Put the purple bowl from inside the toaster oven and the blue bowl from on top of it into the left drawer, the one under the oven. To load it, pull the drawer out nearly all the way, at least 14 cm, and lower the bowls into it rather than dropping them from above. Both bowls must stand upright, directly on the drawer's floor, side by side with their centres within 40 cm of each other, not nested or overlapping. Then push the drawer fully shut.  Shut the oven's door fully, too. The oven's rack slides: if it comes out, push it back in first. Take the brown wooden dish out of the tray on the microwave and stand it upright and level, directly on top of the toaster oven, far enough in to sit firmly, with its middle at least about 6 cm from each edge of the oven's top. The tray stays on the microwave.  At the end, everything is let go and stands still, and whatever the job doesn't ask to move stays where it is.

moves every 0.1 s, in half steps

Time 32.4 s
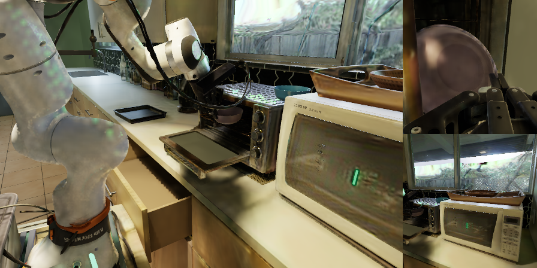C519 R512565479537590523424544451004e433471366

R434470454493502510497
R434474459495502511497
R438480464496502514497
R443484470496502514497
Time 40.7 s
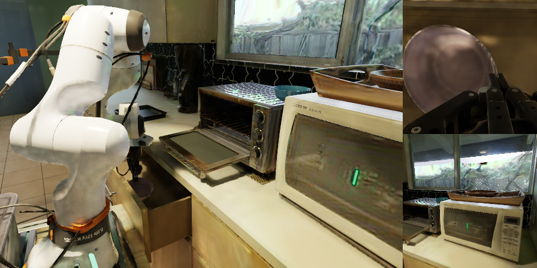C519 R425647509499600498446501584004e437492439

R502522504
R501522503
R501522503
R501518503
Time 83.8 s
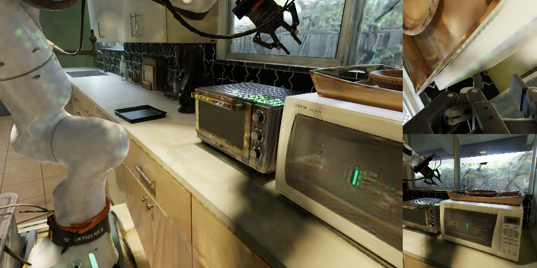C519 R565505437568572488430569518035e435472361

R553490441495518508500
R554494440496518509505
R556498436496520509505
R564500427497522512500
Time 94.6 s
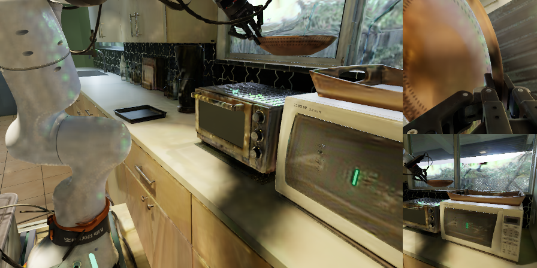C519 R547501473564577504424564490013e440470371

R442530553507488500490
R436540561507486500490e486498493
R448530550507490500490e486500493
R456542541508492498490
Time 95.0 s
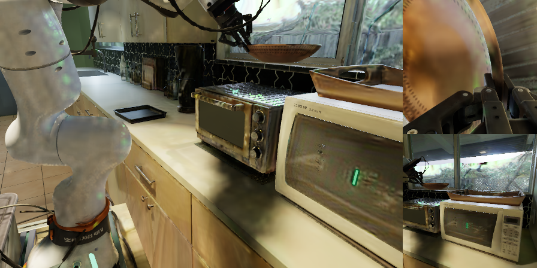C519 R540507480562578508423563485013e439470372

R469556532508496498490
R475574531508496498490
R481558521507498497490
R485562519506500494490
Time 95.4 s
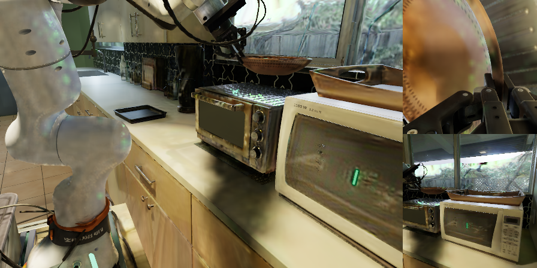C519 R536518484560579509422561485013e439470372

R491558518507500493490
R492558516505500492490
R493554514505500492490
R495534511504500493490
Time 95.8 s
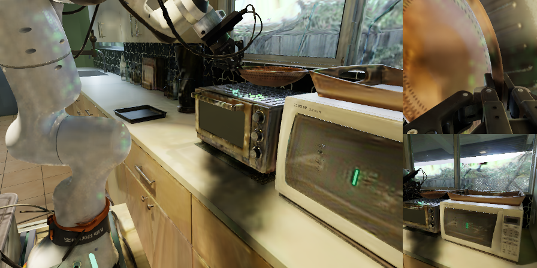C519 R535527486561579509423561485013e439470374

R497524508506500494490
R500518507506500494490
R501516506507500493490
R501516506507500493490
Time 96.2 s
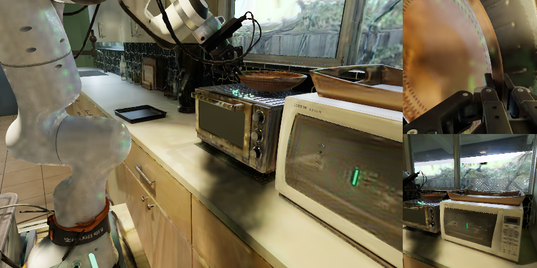C519 R535532486561579509422561485013e439470375

R501516506507498493490
R499514504506498494490
R499514504506500494490
R499512504506500494490
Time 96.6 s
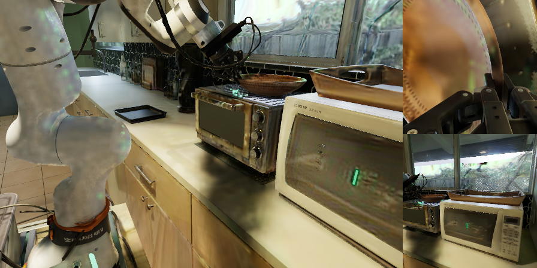C519 R535535486561579509423561485013e439470375

R501508506504500493490
R499504504504500493490
R499502504506500494490
R498502503505500496490
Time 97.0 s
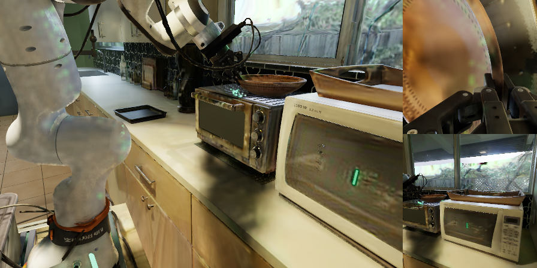C519 R535535486561578510423562485013e439470375

R498502503505500496490
R498500503505500496490
hold
R496498502
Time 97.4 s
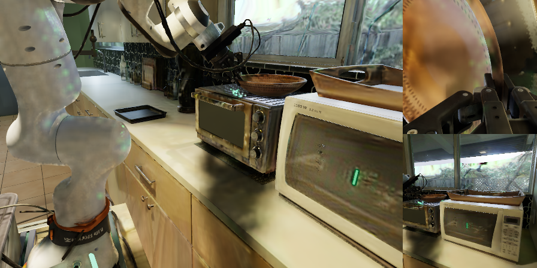C519 R535536487562577511424563486013e439470375

R496496502
R497496501
R497496501
R498496499
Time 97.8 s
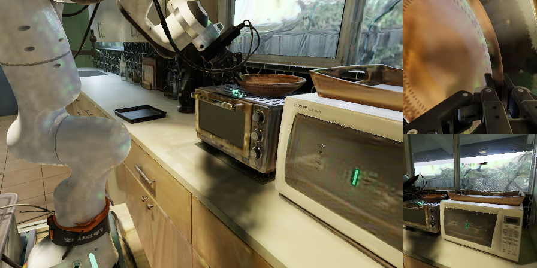C519 R535536487563577511424564487013e438470375

R499496497
R499496497
R499496497500498500530
R499496497500498500530
R499498497500498500529
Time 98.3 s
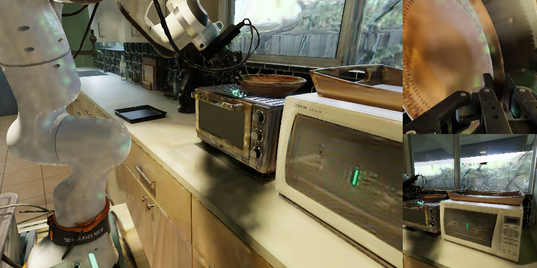C519 R535534487563576512425565487020e438470375

R498504496499500502527
R498512496497500501517
R497514498496500502508
R497514498
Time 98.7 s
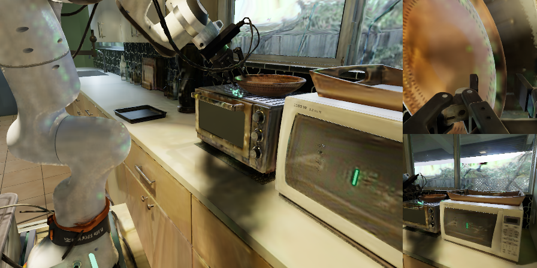C519 R535534487563576512425565487042e438470374

R498512499
R500508500
R502506501
hold
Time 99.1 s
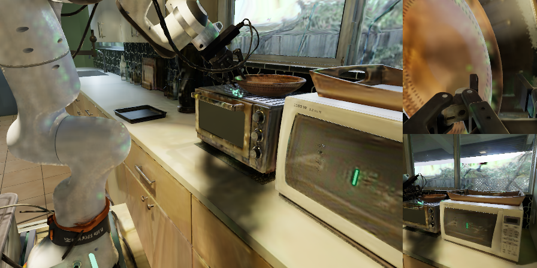C519 R534535487563577512425564486042e438470374

hold
hold
R474464495
R446428491
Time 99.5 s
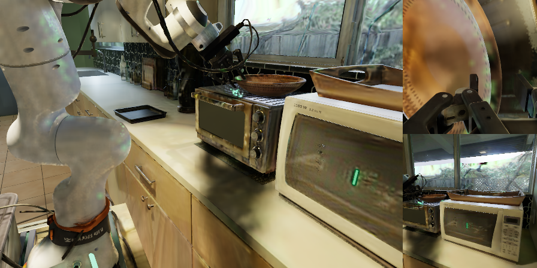C519 R534535486563577511425564486042e438470373

R419396485502500501528
R401376480502500501528
R422408480502498504525
R449446483502498504516
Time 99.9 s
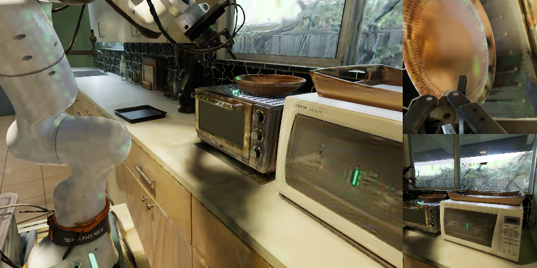C519 R523519485564576511425565487067e435471367

R477480487501498503507
R488498492
R489502495
R489502495
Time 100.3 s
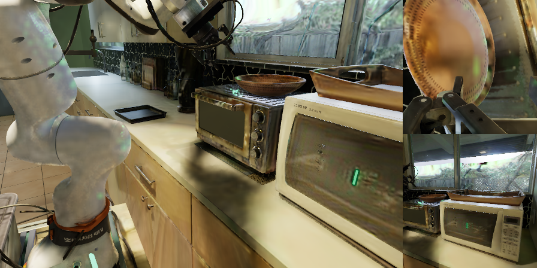C519 R522518484564576511425565487071e435471365

R489502498
R492500497
R495500497
R498498496
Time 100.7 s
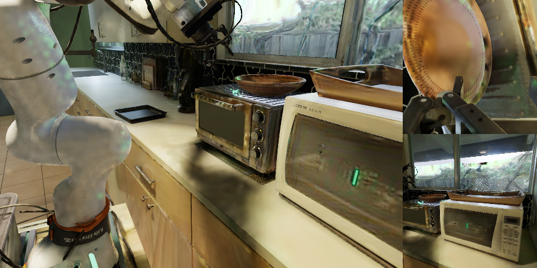C519 R521518484564576511425564486071e435471365

hold
hold
hold
hold
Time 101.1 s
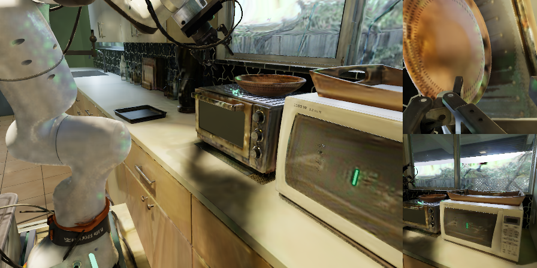C519 R521518484563577512425564486071e435471364

hold
hold
hold
hold
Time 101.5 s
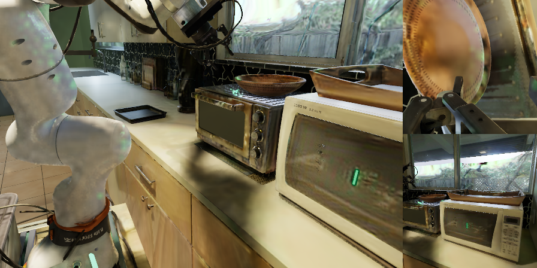C519 R521518484563577512425564486071e435471364

hold
hold
hold
hold
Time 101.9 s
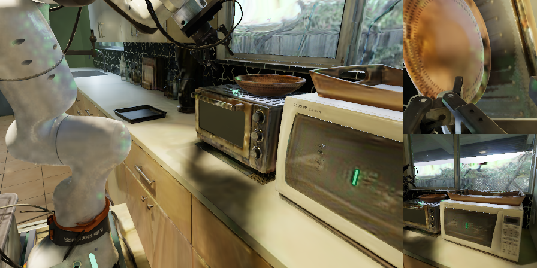C519 R521518484563577512425564486071e435471364

hold
hold
hold
hold
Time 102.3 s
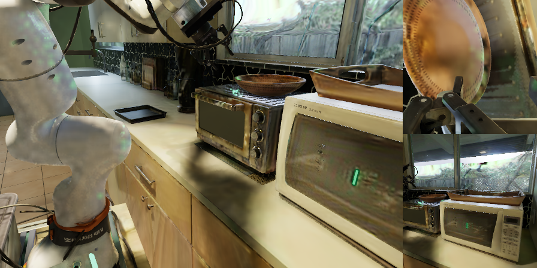C519 R521518484563577512425564486071e435471364

done
